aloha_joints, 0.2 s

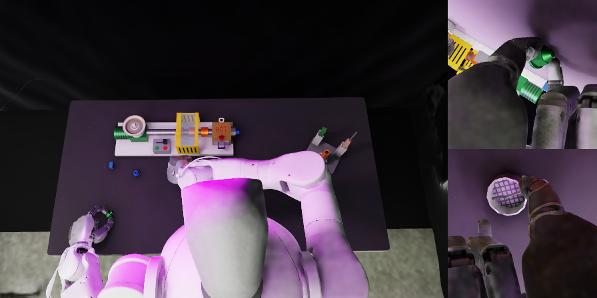R joints 81 -2 -17 83 -127 32 -14, 385 138 49, 36 -24 -90, -53 -85 2, 53, tips -55 -62 202, -52 -126 202, -28 -77 98, -6 -78 91, 12 -85 82. L joints -41 -23 121 103 -117 0 15, 246 418 11, 45 -44 -78, 71 70 2, 16, tips -44 85 193, -44 110 194, -26 79 99, -6 81 93, 13 87 83. Camera 22 17 1262, 35 -1 -94, -3 -100 0
[-0.714, -0.394, 2.107, 1.790, -2.044, 0.004, 0.265, 0.16, -0.044, 0.085, 0.193, -0.044, 0.110, 0.194, -0.026, 0.079, 0.099, -0.006, 0.081, 0.093, 0.013, 0.087, 0.083, 1.411, -0.027, -0.299, 1.441, -2.225, 0.565, -0.241, 0.57, -0.055, -0.062, 0.202, -0.052, -0.126, 0.202, -0.028, -0.077, 0.098, -0.006, -0.078, 0.091, 0.012, -0.085, 0.082]

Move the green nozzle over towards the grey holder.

[-0.714, -0.393, 2.107, 1.791, -2.044, 0.004, 0.264, 0.00, -0.044, 0.085, 0.193, -0.044, 0.110, 0.194, -0.026, 0.079, 0.099, -0.006, 0.081, 0.093, 0.013, 0.087, 0.083, 1.411, -0.027, -0.299, 1.441, -2.225, 0.565, -0.241, 0.59, -0.055, -0.063, 0.202, -0.052, -0.126, 0.202, -0.028, -0.077, 0.098, -0.006, -0.078, 0.091, 0.012, -0.085, 0.082]
